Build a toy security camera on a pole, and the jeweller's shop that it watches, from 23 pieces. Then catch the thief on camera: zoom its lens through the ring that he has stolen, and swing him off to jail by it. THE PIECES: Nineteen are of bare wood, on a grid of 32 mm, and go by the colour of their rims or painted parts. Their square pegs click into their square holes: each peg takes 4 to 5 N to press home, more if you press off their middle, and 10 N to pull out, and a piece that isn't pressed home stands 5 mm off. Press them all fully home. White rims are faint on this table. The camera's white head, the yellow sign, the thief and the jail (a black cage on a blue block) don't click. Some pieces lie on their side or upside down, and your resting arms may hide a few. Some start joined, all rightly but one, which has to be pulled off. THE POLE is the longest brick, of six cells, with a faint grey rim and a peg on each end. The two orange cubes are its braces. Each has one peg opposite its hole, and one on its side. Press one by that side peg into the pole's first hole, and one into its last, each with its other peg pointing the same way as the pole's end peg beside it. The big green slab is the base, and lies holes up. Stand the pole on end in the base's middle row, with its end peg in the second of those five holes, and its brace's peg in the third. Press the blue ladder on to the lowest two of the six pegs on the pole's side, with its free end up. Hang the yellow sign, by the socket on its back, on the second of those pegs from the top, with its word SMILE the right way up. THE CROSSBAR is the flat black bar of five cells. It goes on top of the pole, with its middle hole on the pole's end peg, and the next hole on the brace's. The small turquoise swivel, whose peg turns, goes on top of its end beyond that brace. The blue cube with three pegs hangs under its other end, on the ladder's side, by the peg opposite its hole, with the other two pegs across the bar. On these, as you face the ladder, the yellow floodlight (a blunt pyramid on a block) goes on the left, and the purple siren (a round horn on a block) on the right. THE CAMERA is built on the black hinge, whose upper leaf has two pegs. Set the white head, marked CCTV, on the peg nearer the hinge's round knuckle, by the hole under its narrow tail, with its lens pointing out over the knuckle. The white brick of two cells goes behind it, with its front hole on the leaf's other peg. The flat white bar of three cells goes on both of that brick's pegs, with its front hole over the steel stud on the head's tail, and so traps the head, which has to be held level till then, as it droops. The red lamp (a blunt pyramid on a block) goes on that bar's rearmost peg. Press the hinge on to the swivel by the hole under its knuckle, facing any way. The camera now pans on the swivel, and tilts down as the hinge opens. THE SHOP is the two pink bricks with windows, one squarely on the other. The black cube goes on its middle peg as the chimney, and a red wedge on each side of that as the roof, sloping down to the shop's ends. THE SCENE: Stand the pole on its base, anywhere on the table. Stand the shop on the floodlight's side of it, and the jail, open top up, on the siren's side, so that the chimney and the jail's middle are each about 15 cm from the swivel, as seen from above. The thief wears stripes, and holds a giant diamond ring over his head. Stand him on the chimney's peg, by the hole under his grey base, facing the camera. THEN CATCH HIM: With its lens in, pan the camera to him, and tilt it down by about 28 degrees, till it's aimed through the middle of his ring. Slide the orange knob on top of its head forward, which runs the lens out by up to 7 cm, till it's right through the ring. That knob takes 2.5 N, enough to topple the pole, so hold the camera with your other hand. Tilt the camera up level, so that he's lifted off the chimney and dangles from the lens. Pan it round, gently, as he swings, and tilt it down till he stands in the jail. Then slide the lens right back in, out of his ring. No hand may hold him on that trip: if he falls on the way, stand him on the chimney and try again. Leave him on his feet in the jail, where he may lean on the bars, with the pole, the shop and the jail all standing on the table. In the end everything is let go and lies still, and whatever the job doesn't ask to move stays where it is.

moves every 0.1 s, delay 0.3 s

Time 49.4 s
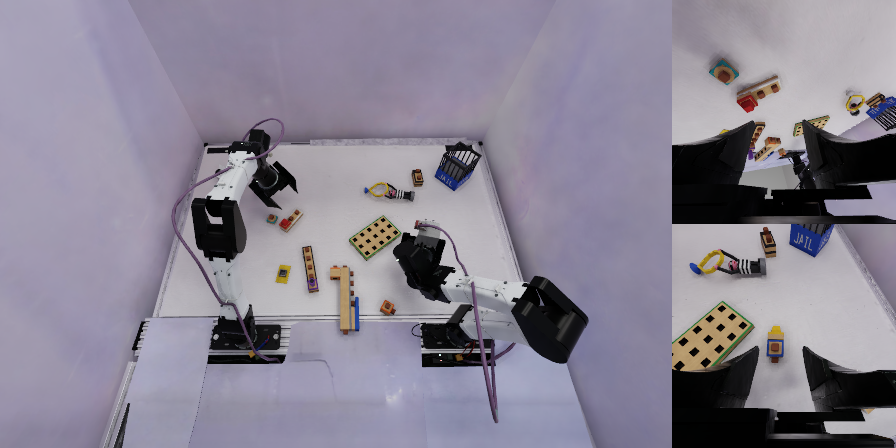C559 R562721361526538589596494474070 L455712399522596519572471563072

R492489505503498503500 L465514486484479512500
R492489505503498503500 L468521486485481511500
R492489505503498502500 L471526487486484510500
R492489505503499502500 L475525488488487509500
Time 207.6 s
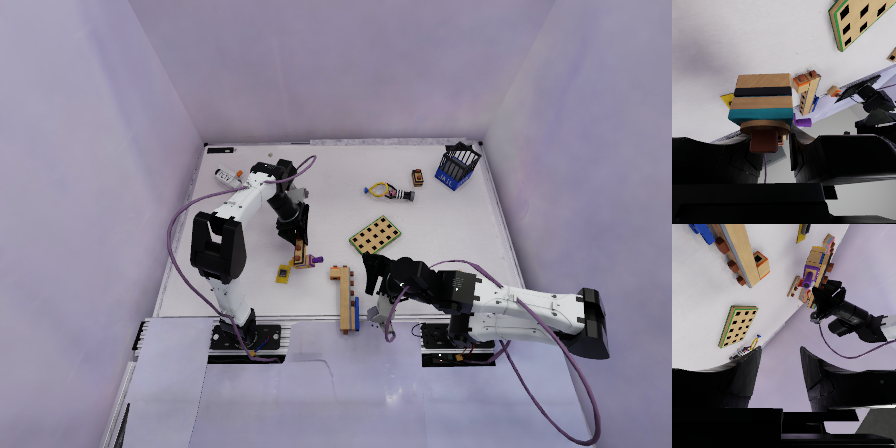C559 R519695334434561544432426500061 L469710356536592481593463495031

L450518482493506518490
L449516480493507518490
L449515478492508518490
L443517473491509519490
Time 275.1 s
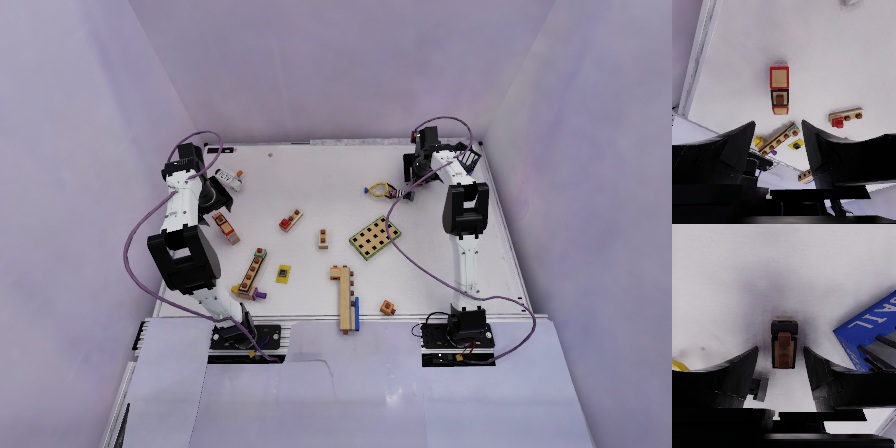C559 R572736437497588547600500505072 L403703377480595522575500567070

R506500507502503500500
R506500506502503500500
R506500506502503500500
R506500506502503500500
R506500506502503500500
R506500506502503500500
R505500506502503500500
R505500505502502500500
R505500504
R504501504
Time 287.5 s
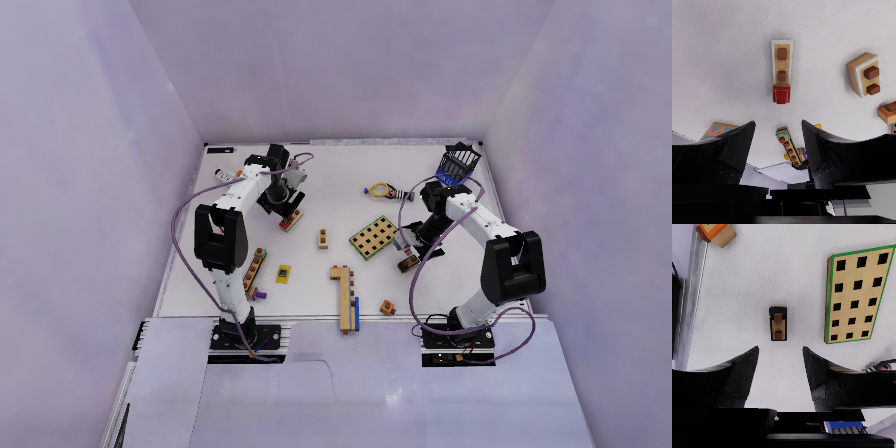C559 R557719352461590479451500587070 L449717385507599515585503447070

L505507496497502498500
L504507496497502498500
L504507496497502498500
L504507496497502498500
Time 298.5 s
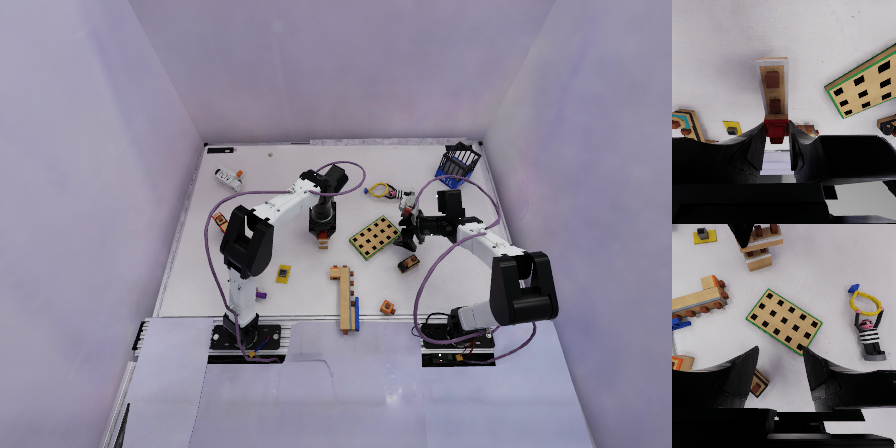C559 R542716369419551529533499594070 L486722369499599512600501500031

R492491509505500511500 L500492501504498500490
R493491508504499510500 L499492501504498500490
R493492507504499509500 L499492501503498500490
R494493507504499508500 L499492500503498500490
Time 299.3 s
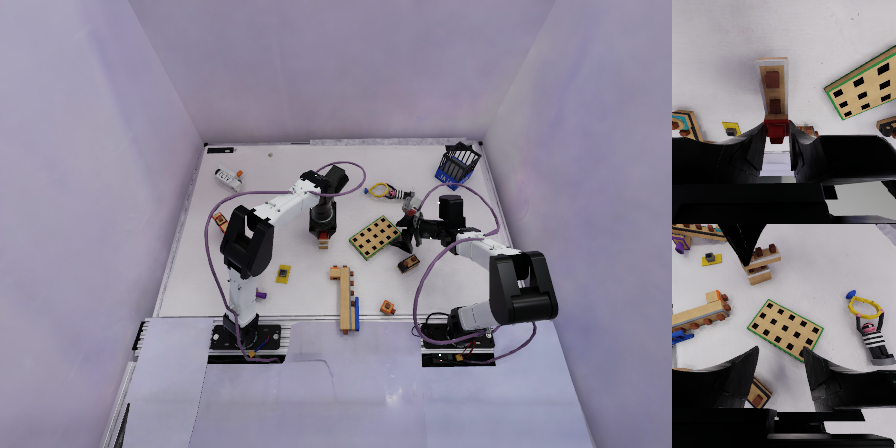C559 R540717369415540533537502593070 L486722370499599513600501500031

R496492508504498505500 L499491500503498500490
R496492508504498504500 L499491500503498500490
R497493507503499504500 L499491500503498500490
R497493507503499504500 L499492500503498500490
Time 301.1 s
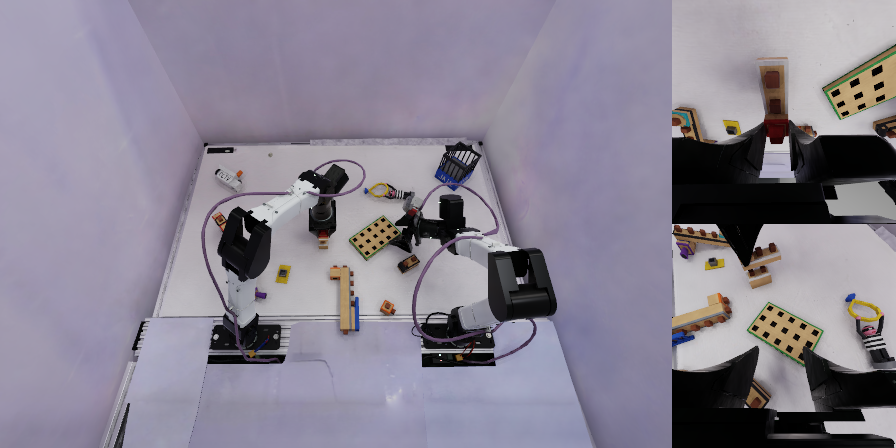C559 R540716370413538532536503593070 L486720370499599516600501502031

R499495504
R499495504
R499496504
R499496504 L498490500
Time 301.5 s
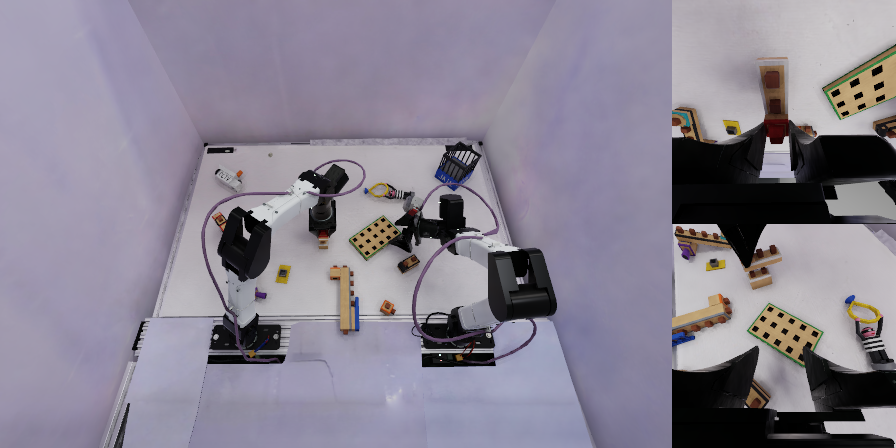C559 R540716370413537532535502593070 L486720370499599516600501502031

R499496504 L497481500
R499496504 L495482499
R499496504 L496483502
R499496504 L497490504
R499496504 L499497504
R499496503 L500503504
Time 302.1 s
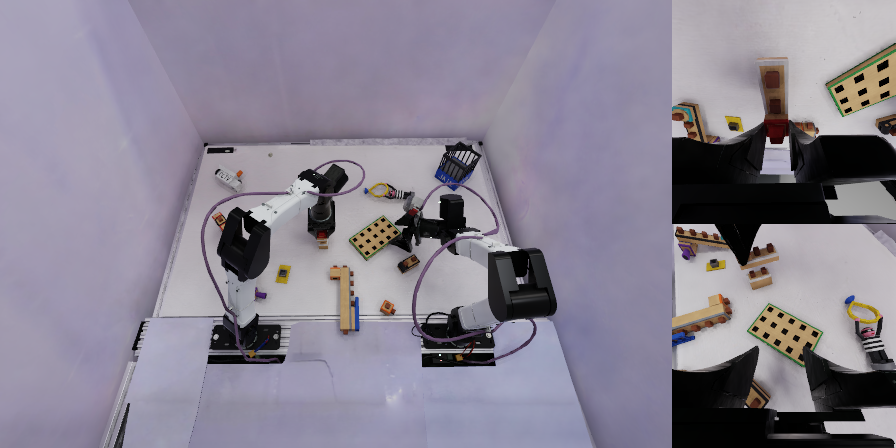C559 R540716370413537532535502593070 L485719368497599514600503502031

R499497502 L499505504
R499497502 L500507504
R499498502 L500508505
R499498502 L500507506
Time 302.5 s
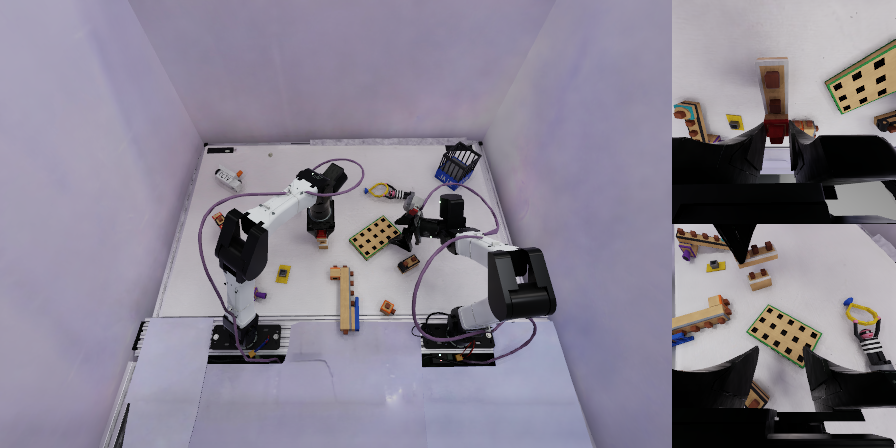C559 R540715370412536532535502594070 L484717368498599515600502502031

R500498502 L500504506
R500498501 L501502506
R499498501 L501501506
R499498501 L500501505
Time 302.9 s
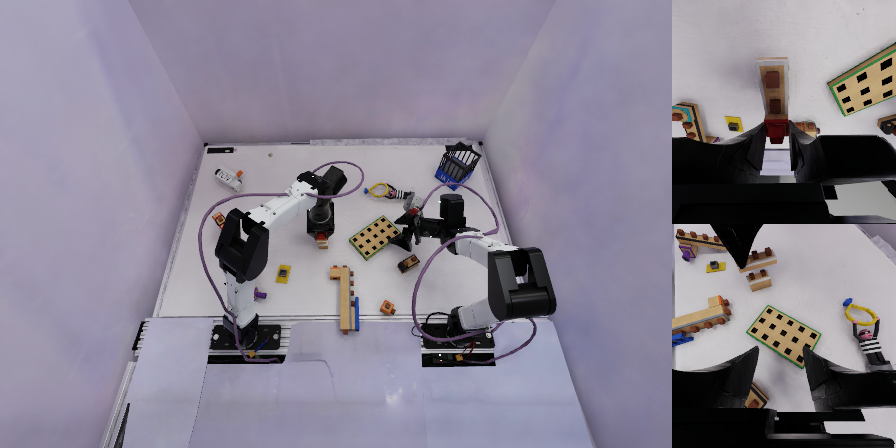C559 R540715370412535532535501594070 L484720368498599514600502502031

R500498501 L500501505
R500498501 L500501505
R500498501 L500501504
R500498501 L500501504
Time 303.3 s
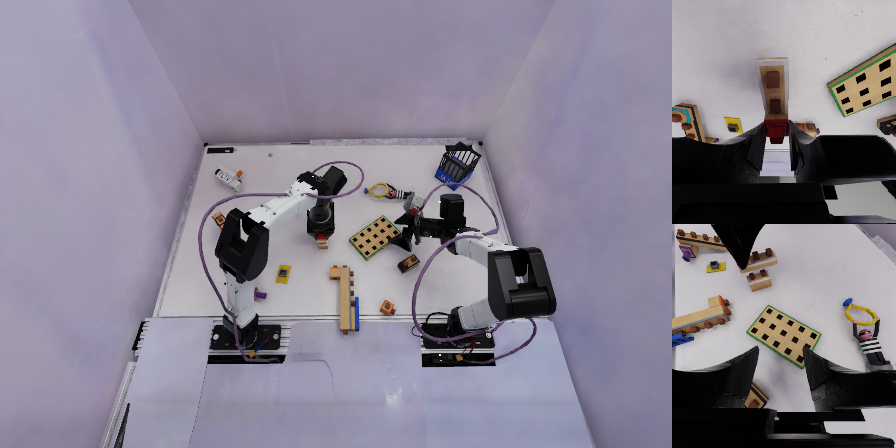C559 R540715370412535532535502594070 L484720368498599515600502502031

R499498501 L500501504
R500498501 L500501504
R500498501 L499501504
R500498501 L499501504
R499498501 L499500503
R500498501 L499500503
R499498501 L499500503
R499498501 L499500503
R500498501 L499500503
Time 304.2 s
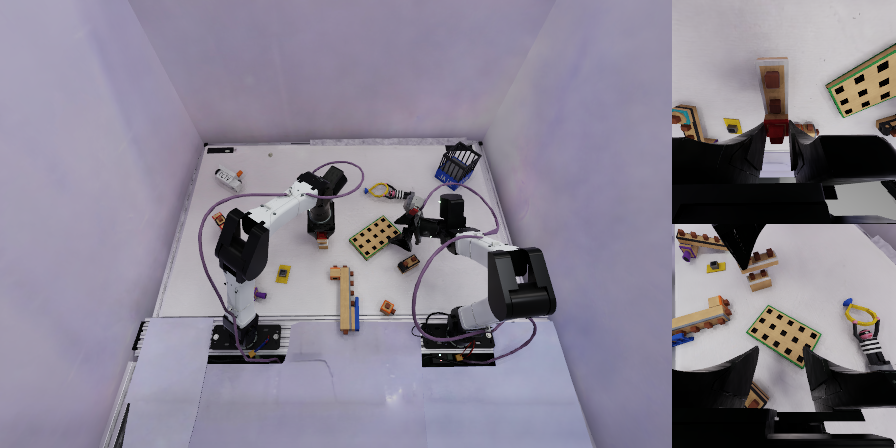C559 R540715370412535532535502594070 L485720368498599515600501502031

R500498501 L499500503
R500498501 L499500503
R499498501 L499500503
R500498501 L499500503
R500498501 L499500502
R499499501 L499500502
R499498501
R500498501
R500498501
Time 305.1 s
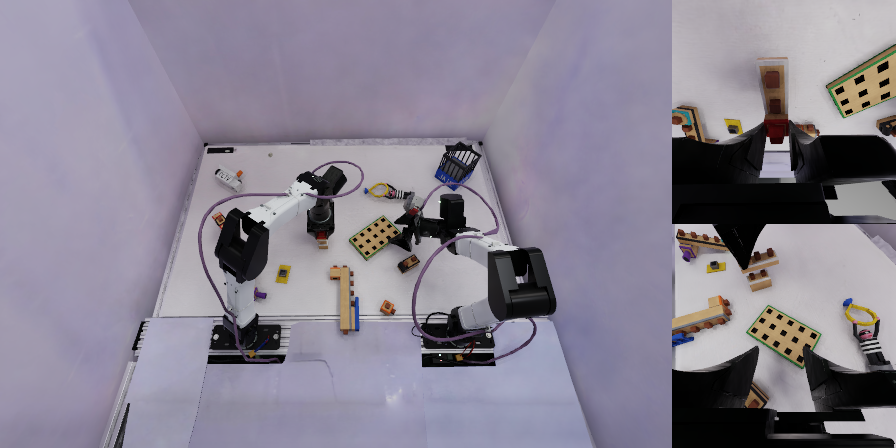C559 R540715370412535532535502594070 L484720369499599516600501502031

R499498501 L501489501
R499498501 L501477501
R499498501 L501482501
R500498501 L501491500
R500499501 L499503497
R500499501 L498506496
R500499501 L498509496
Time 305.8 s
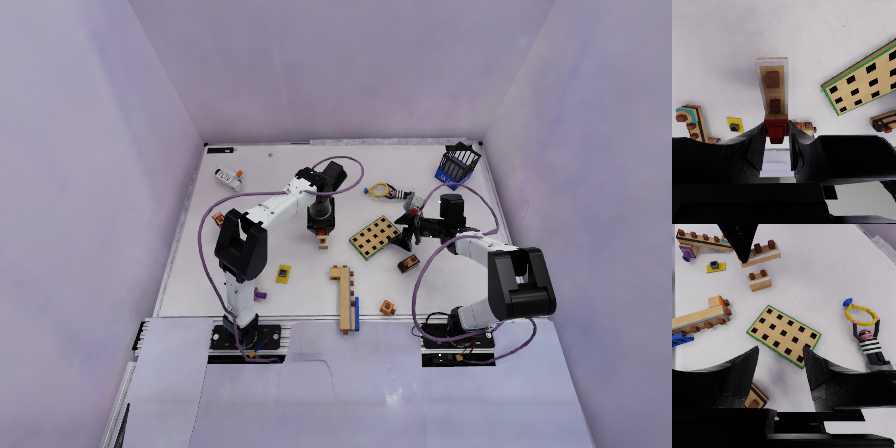C559 R540715370412535532535502594070 L485716370500599517600500502031

R500499501 L498512496
R500498501 L498514496
R499498501 L499511497
R499498501 L499508498
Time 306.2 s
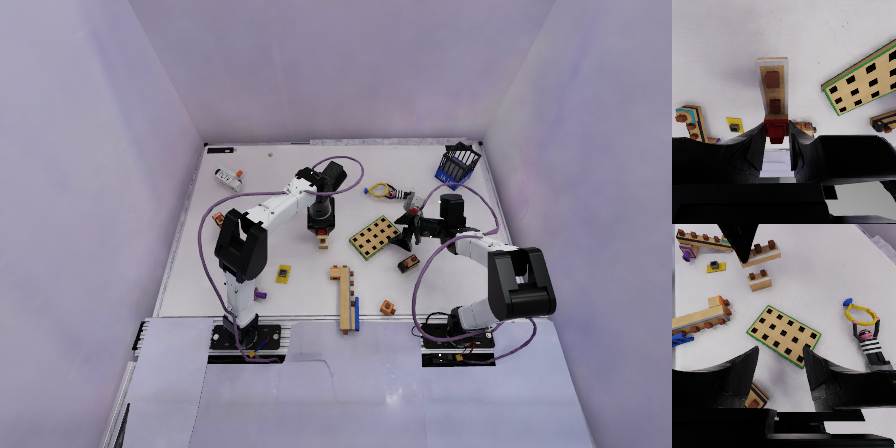C559 R540715370412535532535502594070 L485717370499599517600500502031

R500499501 L500505499
R500498501 L500504498
R499499501 L499504498
R499499501 L499504497
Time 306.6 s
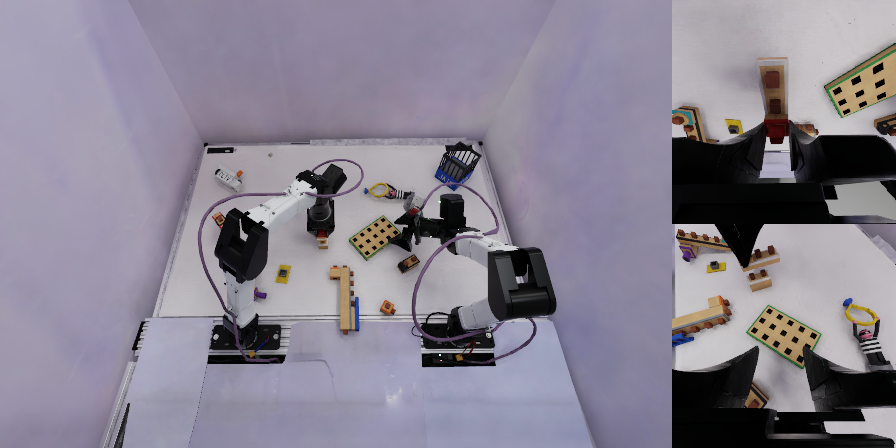C559 R540715370412535532535502594070 L485719369499599517600501502031

R500498501 L499504497
R500498501 L499504497
R500498501 L499504497
R500499501 L499504497
R499499501 L499504497
R499498501 L499503498
R500499501 L500502499
R500499501
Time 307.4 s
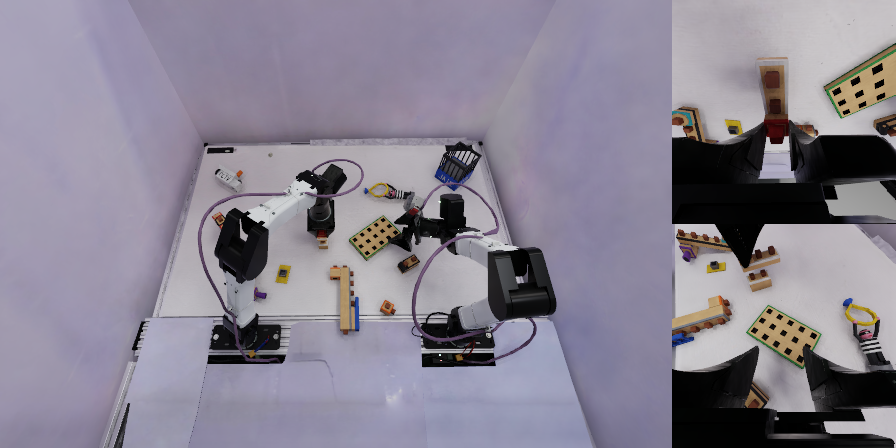C559 R540715370412535532535502594070 L485719369499599517600501502031

hold
R500499501
R499498501
R500499501
R500498501
R500499501
R500499501
R500499501
R499499501
R500498501
R500499501
hold
L500490500
R499498501 L500479500
R499498501 L500484500
R500499501 L502490502
L500500500
L500503499
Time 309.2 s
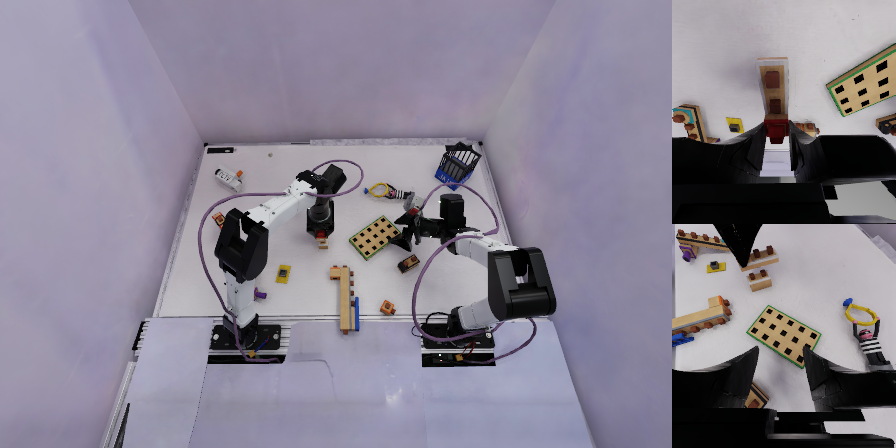C559 R540715370412535532535502594070 L484719369498599515600501502031

L500506499
L500509499
L500511499
L501508500
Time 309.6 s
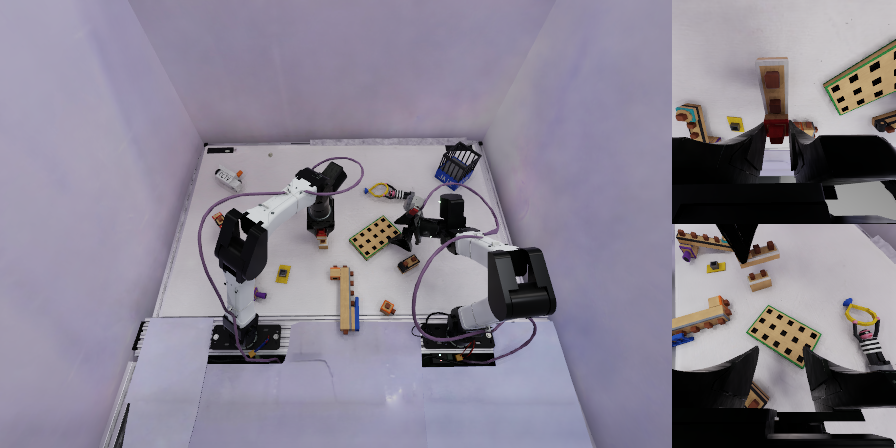C559 R540715370412535532535502594070 L484717369499599516600501502031

L501505501
L502502502
L501502501
L501502500
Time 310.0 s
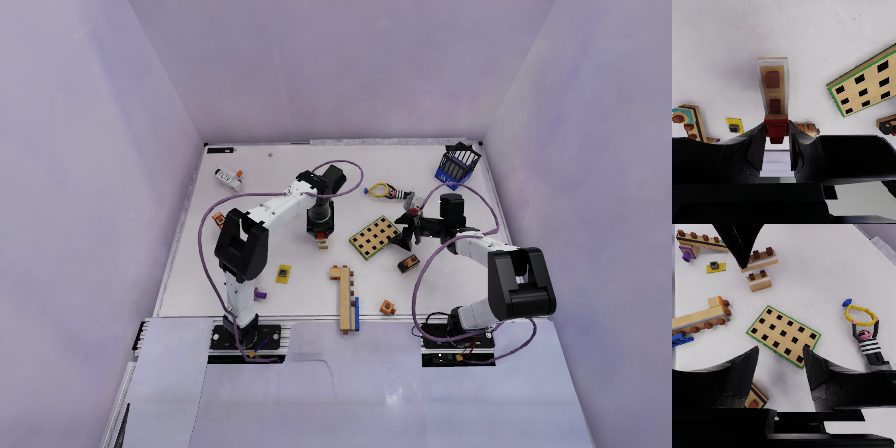C559 R540715371412535532535501594070 L484719369498599515600502502031

L501502500
L501502500
L500502500
L500502500
hold
L500502500
L500502499
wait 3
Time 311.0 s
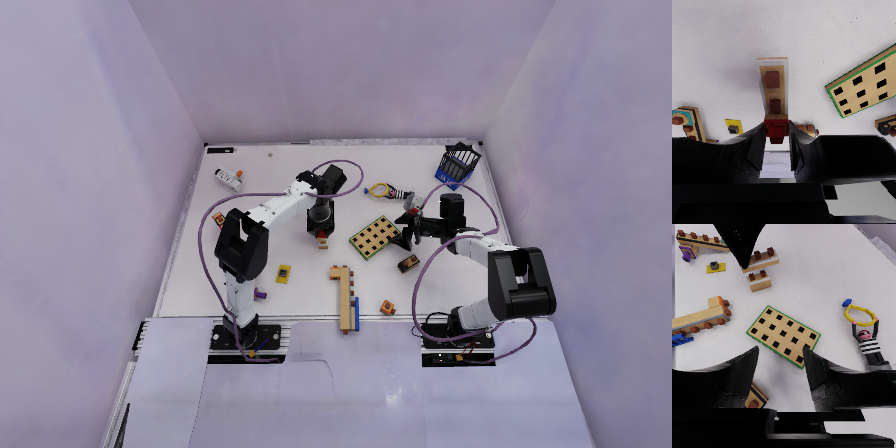C559 R540715371412535532535501594070 L484720369499599516600501502031

hold
L501489500
L501478501
L501483501
L501489502
L500499500
L500502499
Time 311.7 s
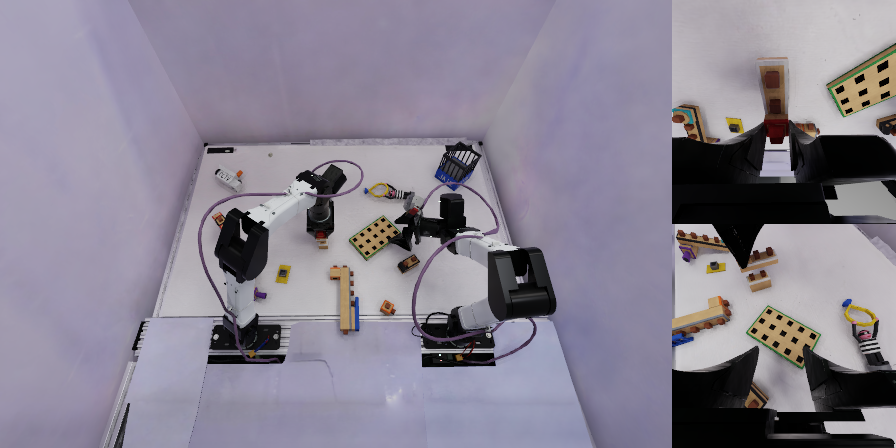C559 R540715371412535532535501594070 L484718369498599515600501502031

L499505499
L500507499
L500509500
L501505501
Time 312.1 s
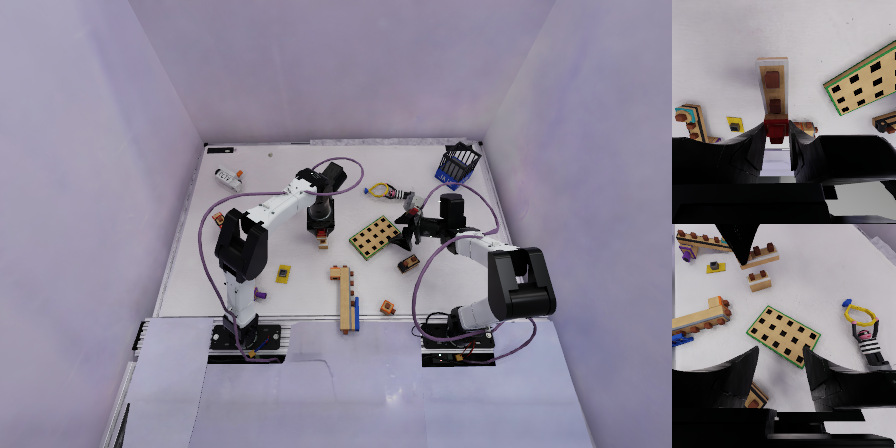C559 R540715371412535532535501594070 L484717369499599516600501502031

L501503501
L501501501
hold
hold
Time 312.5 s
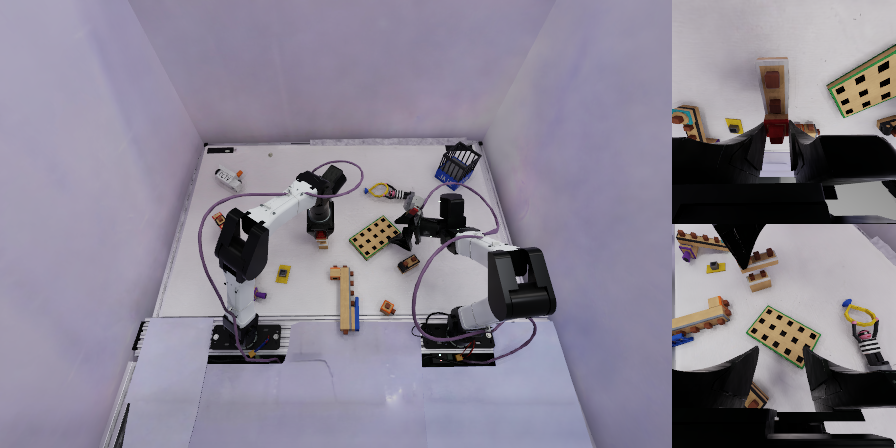C559 R540715371412535532535501594070 L484720369498599515600501502031

hold
hold
L501488501
L501477501
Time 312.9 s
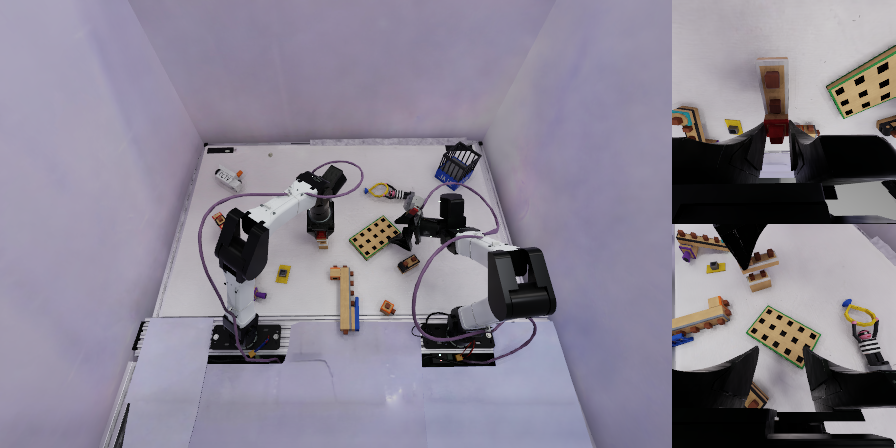C559 R540715371412535532535501594070 L484720369499599516600501502031

L501482501
L502488502
L500498500
L500502499
L500504499
L500507499
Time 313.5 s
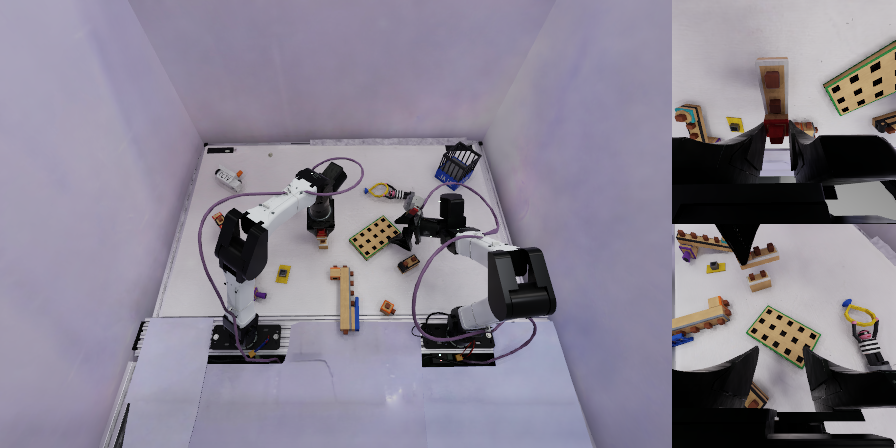C559 R540715371412535532535501594070 L484717369499599516600501502031

L500508499
L501506500
L501504501
L502501502
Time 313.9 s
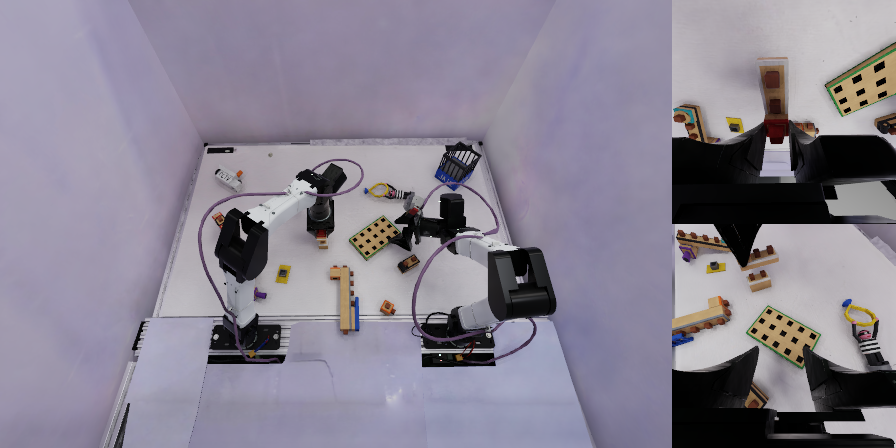C559 R540715371412535532535501594070 L484719369498599515600501502031

hold
hold
hold
hold
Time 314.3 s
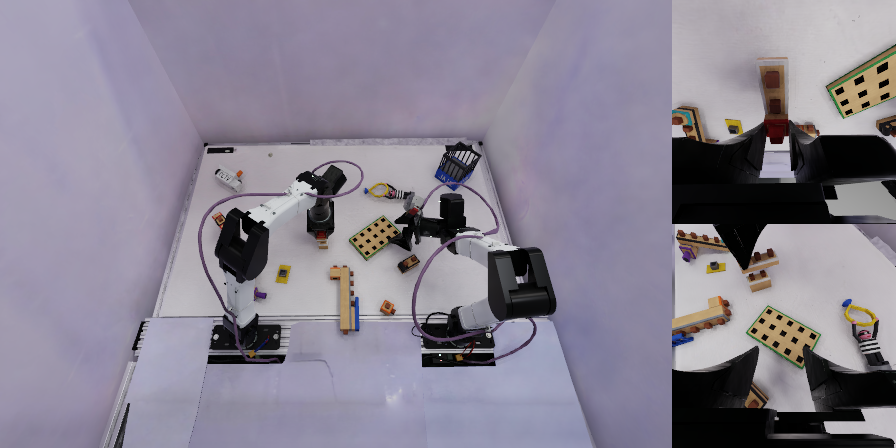C559 R540715371412535532535501594070 L484720369499599516600501502031

L500489500
L501477500
L501482500
L501488502
L500499500
L500502499
L500505499
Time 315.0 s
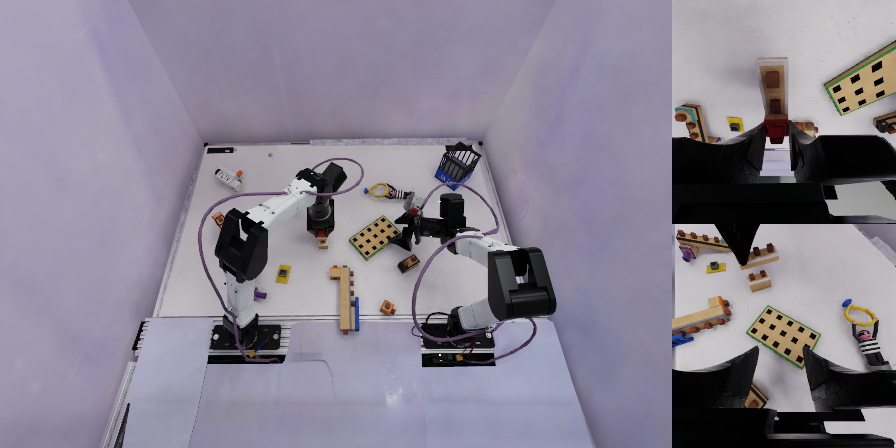C559 R540715371412535532535501594070 L484717369499599516600501502031

L500508499
L500509499
L500507500
L501503501
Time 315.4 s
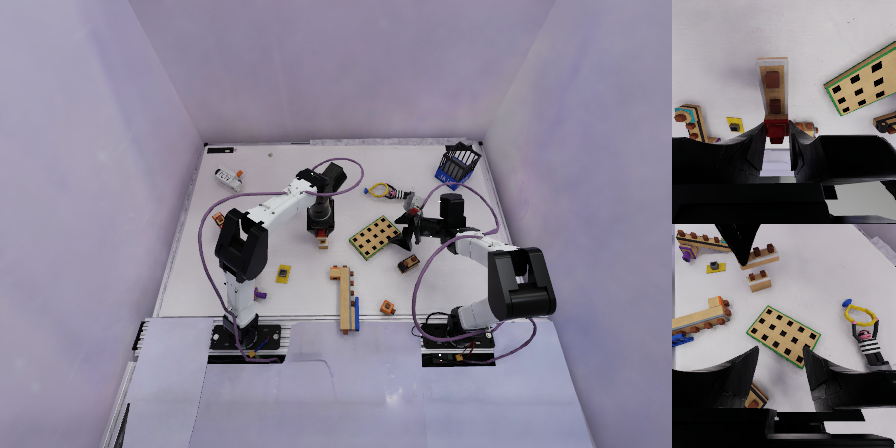C559 R540715371412535532535501594070 L484718369499599516600501502031

L501501502
L501500501
hold
hold
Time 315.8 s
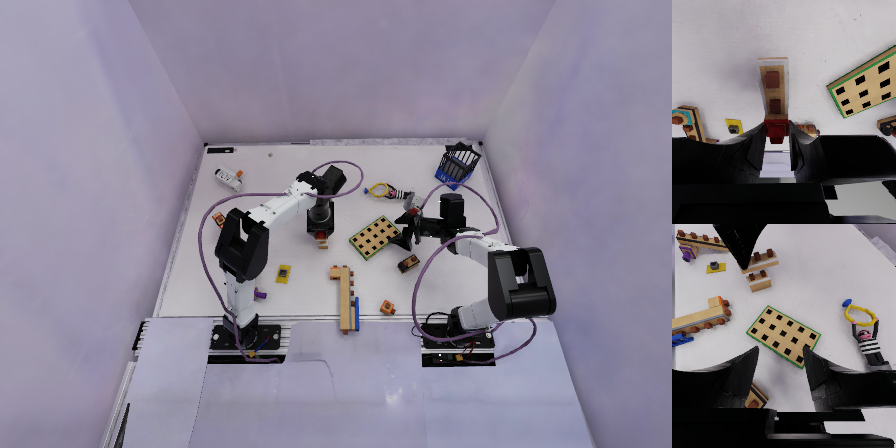C559 R540715371412535532535501594070 L484720369498599515600501502031

hold
L497501500
L495502500
L492502500
L493500501
L492498502
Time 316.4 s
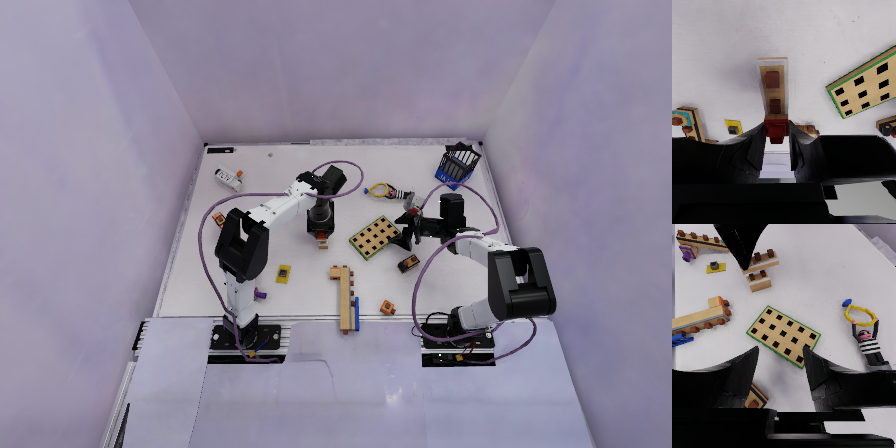C559 R540715371412535532535501594070 L484720369499599516600501502031

L493497503
L495496502
L496493502
L499491502503501498490
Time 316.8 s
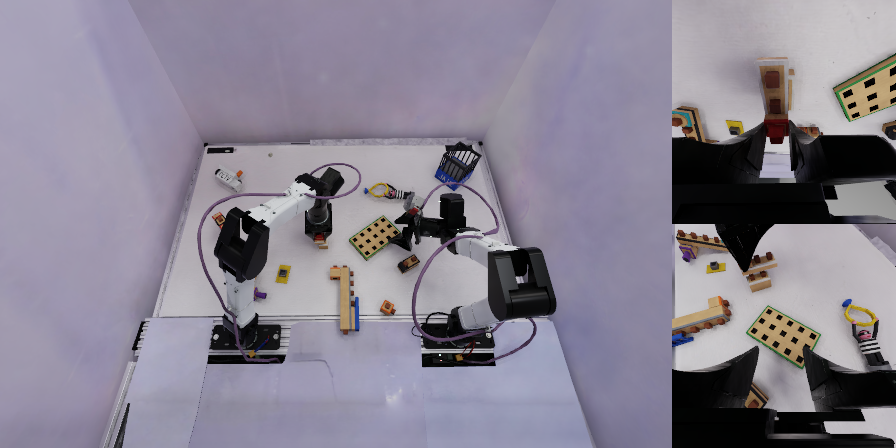C559 R540715371412535532535501594070 L482722368497599514600502503031

L499491502503501498490
L499491502503501498490
L499491502502501498490
L499491502502501498490
L499491502502501498490
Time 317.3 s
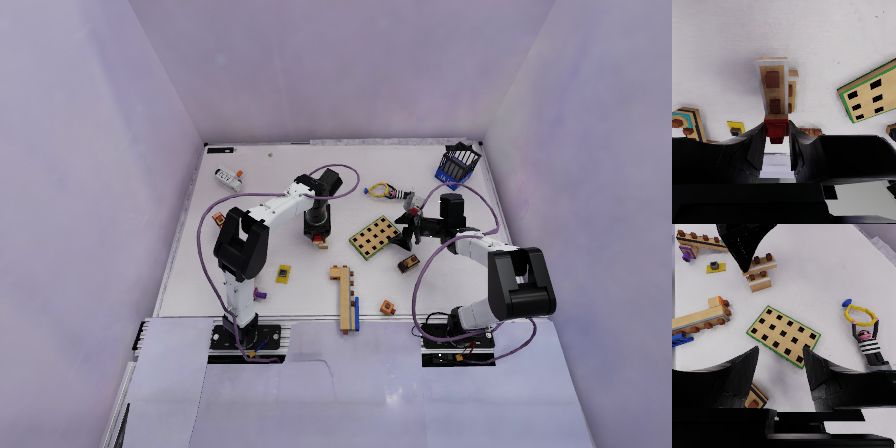C559 R540715371412535532535501594070 L481724368497599514600503503031

L500491502502501498490
L499490502502501498490
L500490502502501498490
L500491502502501498490
L499491502502501498490
L500491502502501498490
L500491502502501498490
L499491502502501498490
L499491502502501498490
L500491502502501498490
L500491502502500498490
L500491502503500498490
L500491502502500498490
L499491502
L499491502
L500491502503500498490
L500491502
L500489502
L500486502
L500485502
L500484502
L500484502
L499484502
L503484503
L505485504
L508485505
L511485505503501498490
L513486506
L512488505
L509491503
L508493501
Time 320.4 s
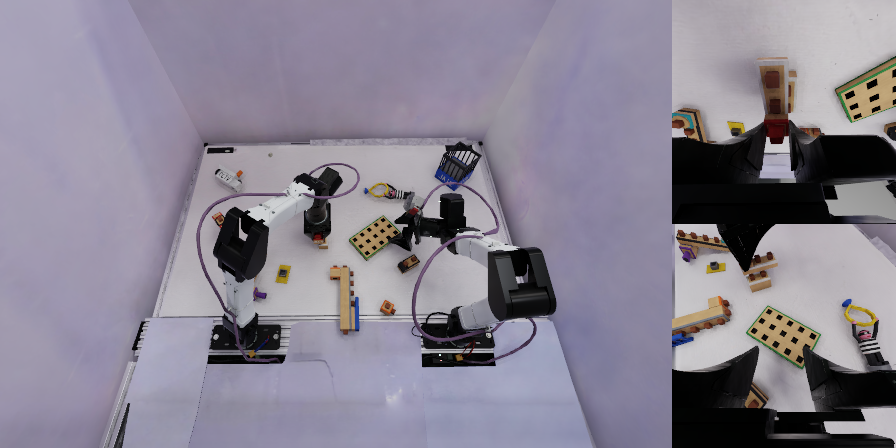C559 R540715371412535532535501594070 L482723369498599515600502502031

L506493500
L506493501
L507492501
L507492501
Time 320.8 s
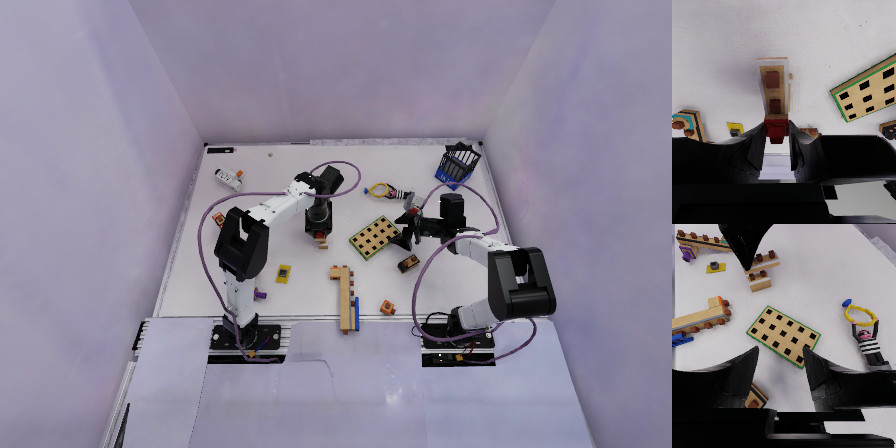C559 R540715371412535532535501594070 L483722370498599516600501502031

L507492501
L506492501
L506492501
L506493501
L504495501
L504495501
L504495501
L504495501
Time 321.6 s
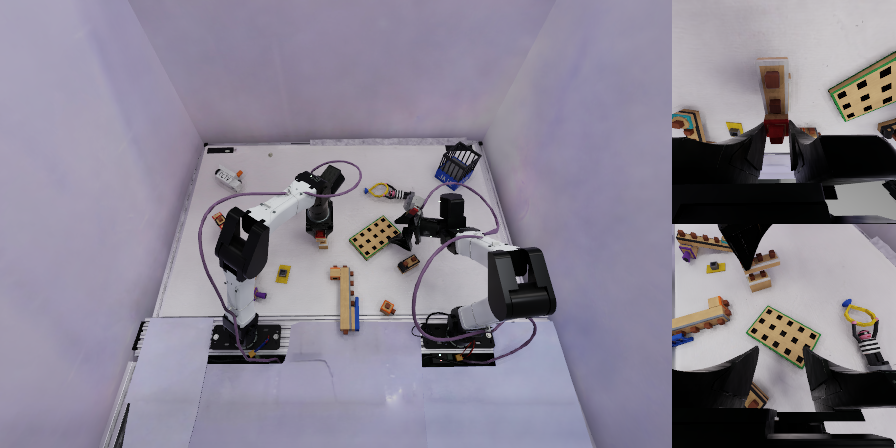C559 R540715371412535532535501594070 L483721370499599516600501502031

L504495501
L504495501
L504495501
L504495501
L503496501
L502498500
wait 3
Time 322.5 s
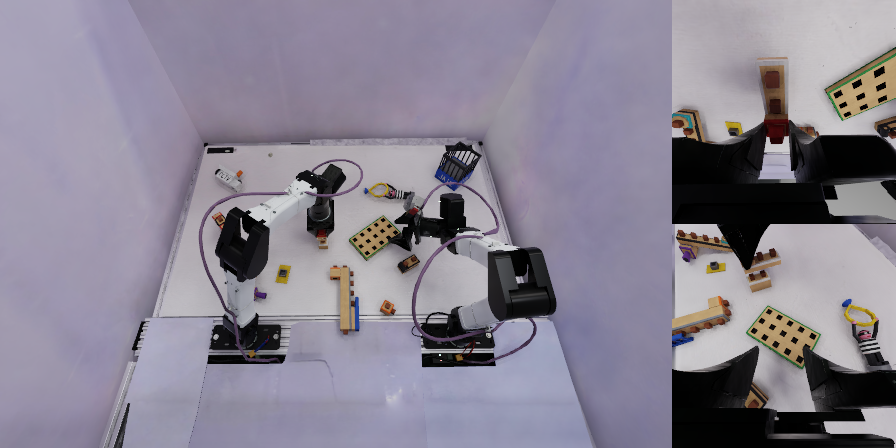C559 R540715371412535532535501594070 L484720370499599516600500502031

hold
L500502500
L500508500
L500511499
L499510499
L499510499
L498509498
L497509497
L497509497
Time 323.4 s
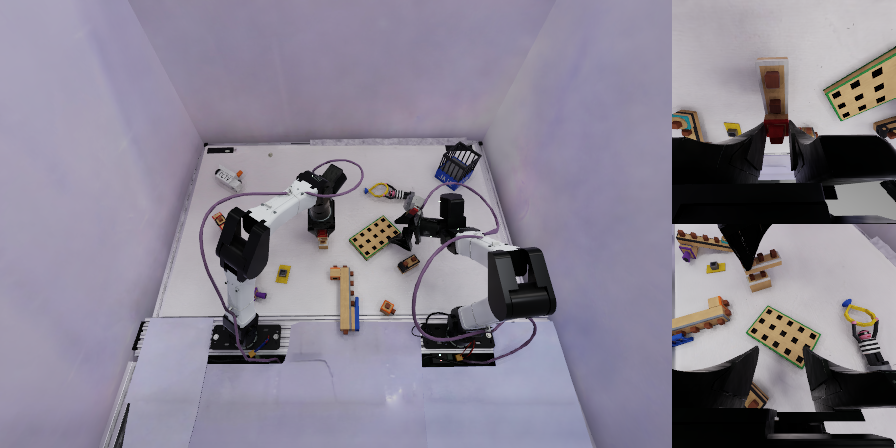C559 R540715371412535532535501594070 L485720371500599517600500502031

L497509497
L497509497
L497509497
L497509497
L497507497
L498504499
hold
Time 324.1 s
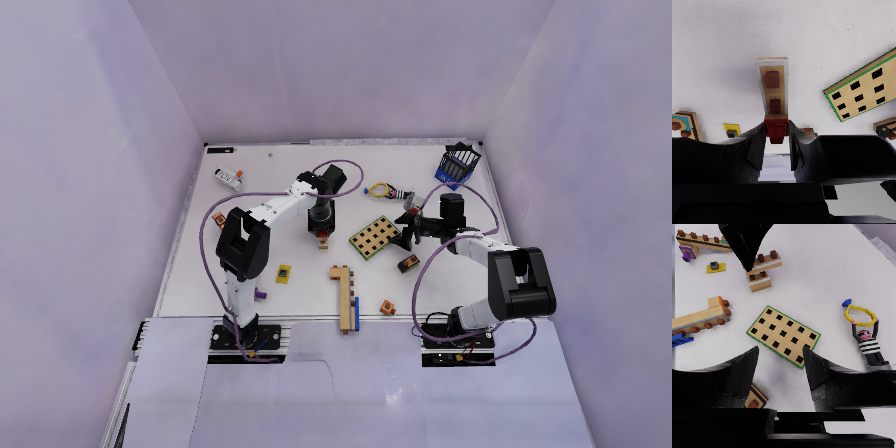C559 R540715371412535532535501594070 L485721371500599517600500502031

hold
hold
hold
hold
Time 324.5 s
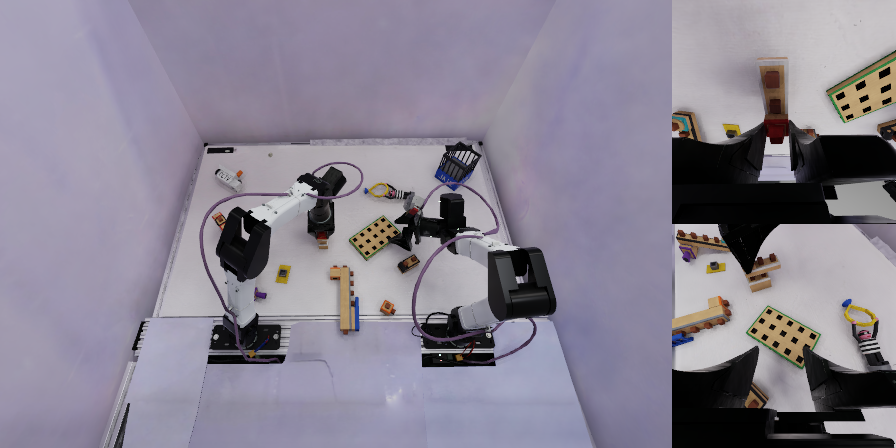C559 R540715371412535532535501594070 L484723370499599516600501502031

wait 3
L499503500499500501490
L499507499
L499506500
L499508499498500502490
L499508500497500502490
L499509500497500502490
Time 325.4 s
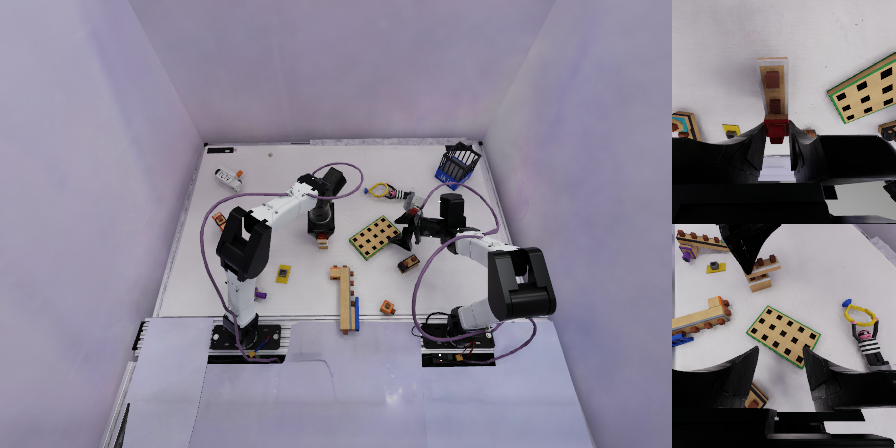C559 R540715371412535532535501594070 L484724370499599516600501502031

L499512499497500502490
L499514499496500503490
L499514498496500503490
L499514499496500503490
L499514499496500503490
L499514499496500503490
L499514499496500503490
L499514499496500502490
L499514499496500502490
L499514499497500502490
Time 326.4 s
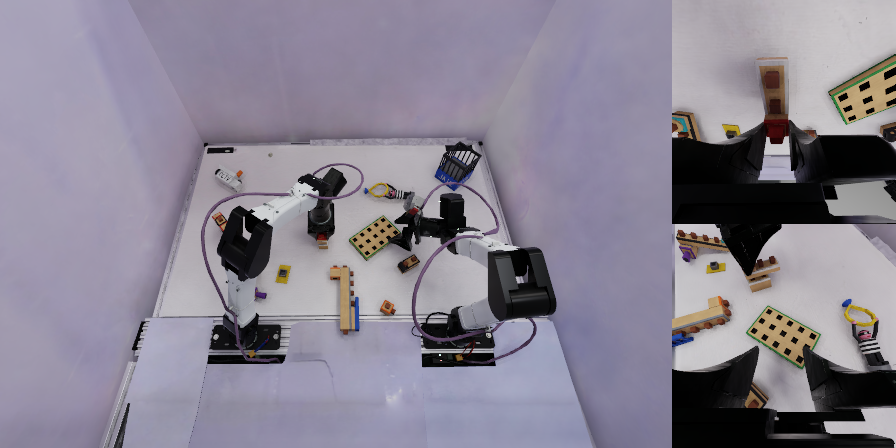C559 R540715371412535532535501594070 L484724370498599515600501502031

L502508511502499501490
L505502523508499499490
L496504517505499502490
L489506510502499506490
L488507500498499506490
L488508490494500506490
L494508487493501504490
L500508484492501502490
L510506491495501498490
L517505498498501495490
L517503507501501495490
L516502516505500495490
L514501516505500495490
L506496519507499497490
L501496521507498499490
L500496522508498500490
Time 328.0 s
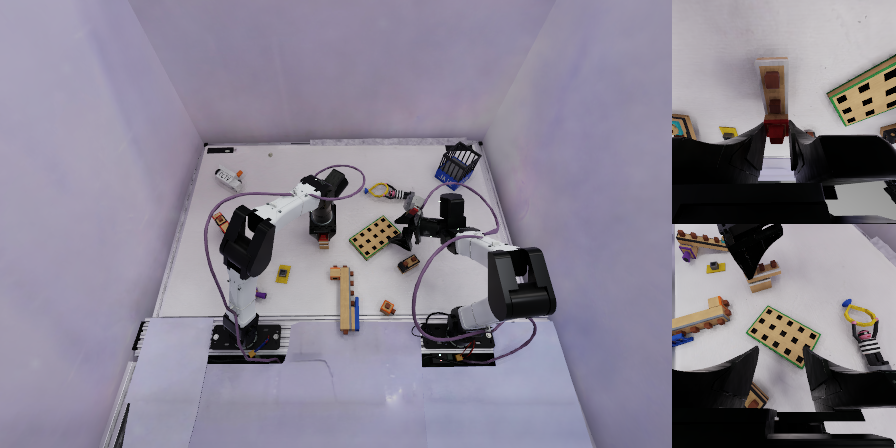C559 R540715371412535532535501594070 L485726370499599514600501501031

L500497517506499500490
L500498513505499500490
L500498510504499500490
L499499507502500500490
L499499504501500501490
L498500502500500501490
L498500502
L498500502
L498500502
L498500502
L498500502
L498500502
L498500502
L498500502
L498500502
L497506497498499502490
L496512493495498503490
L493519488493498504490
L491524485491499505490
L489528483489499506490
L488530480488499507490
L487530478487499508490
L486531477486499508490
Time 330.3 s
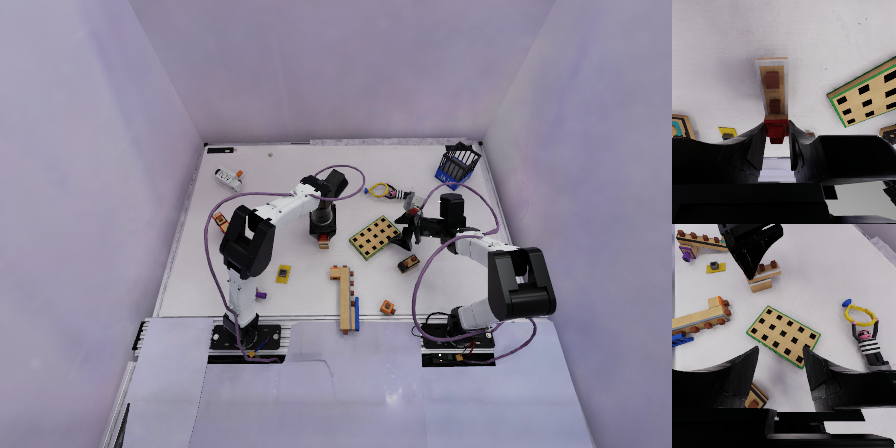C559 R540715371412535532535501594070 L485726370499599515600501502031

L486531477486499508490
L484533476485499508490
L484535474484499509490
L483537472483499509490
L482539471483499510490
L483539472483499510490
L483539472483499510490
L483539472483499509490
L483539472483499509490
L483539472483499510490
L483539472483499510490
L483539472483499510490
L483539472483499509490
L483539472483499509490
L483539472483499510490
R507499505497505498500 L487528479488499507490
R514499509495510497500 L492518487492500504490
R525498514492516495500 L496510493496500502490
R533496517490522494500 L498501498499500500490
R539494517488525494500 L499490499
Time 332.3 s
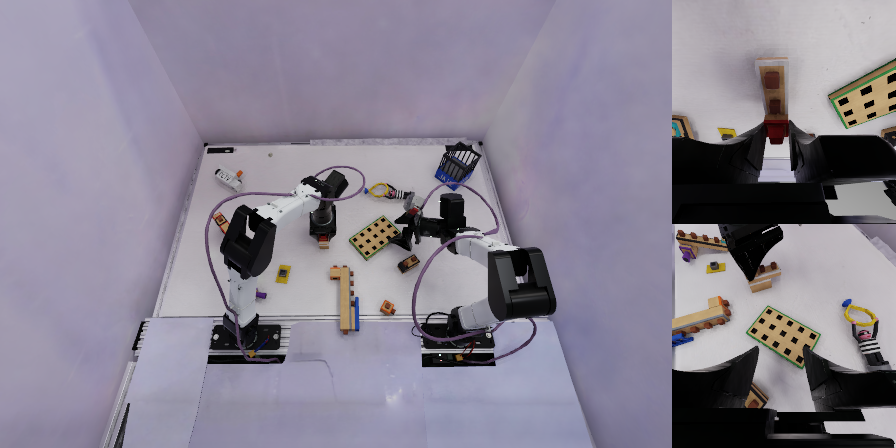C559 R540715371413535533536502593070 L485727370498599514600501502031

R541494515487526494500 L499478500
R540495511487526494500 L502464498499502501490
R539497507487525494500 L505450497499504500490
R532498503488521495500 L507451497500504500490
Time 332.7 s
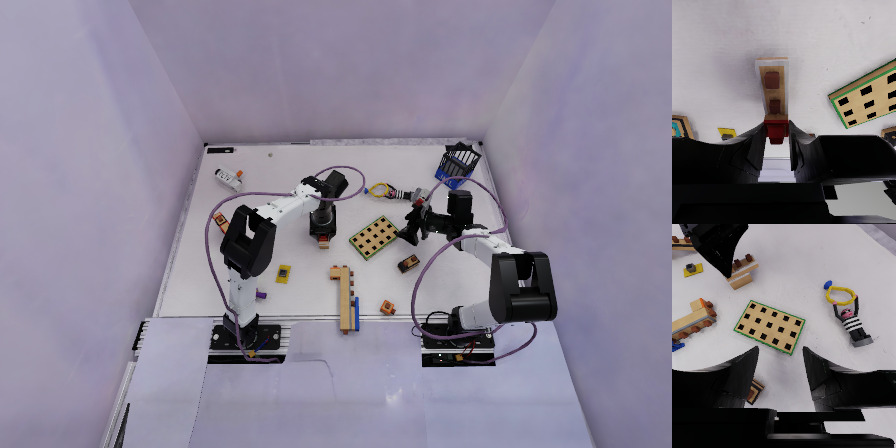C559 R549714376421542545552506585070 L485727370498599514600502502031

R536496502488522495500 L514463486499511500490
R540495502488524495500 L523476476498519501490
R545493499487527495500 L531486469498526501490
R546492497487528495500 L537489470499528500490
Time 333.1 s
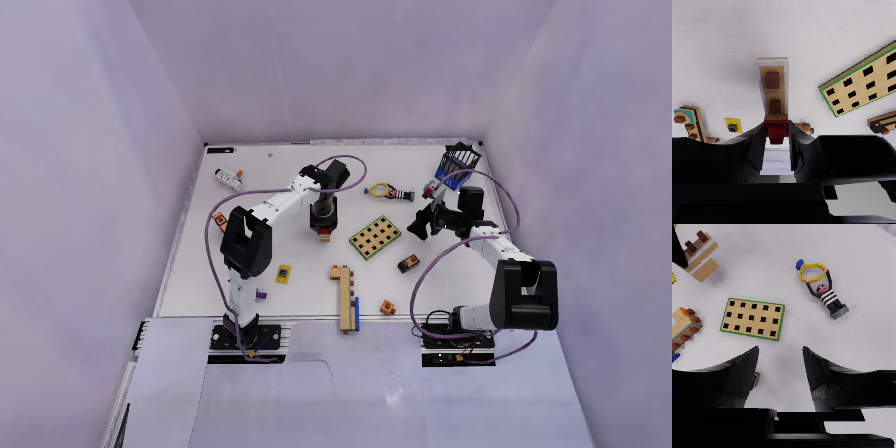C559 R559713379434551556569510572070 L487716371499599515600501501031

R546491493487529495500 L537491473499529499490
R546492490487529495500 L536493474499528499490
R546492486487529495500 L535494473499528499490
R546491483487530495500 L535494471499528499490
